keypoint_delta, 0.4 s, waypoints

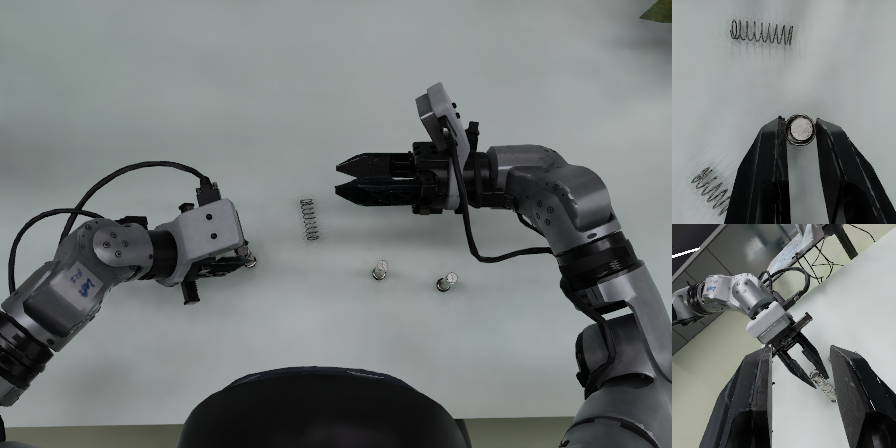R 11 545 182, -100 2 -1, 1 62 78, 31. L -108 666 135, 64 75 17, 29 -3 -96, 16. Camera 718, 0 97 24, 100 0 0

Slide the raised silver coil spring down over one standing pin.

R500500500501497496501503503 L500510498495500515505500485
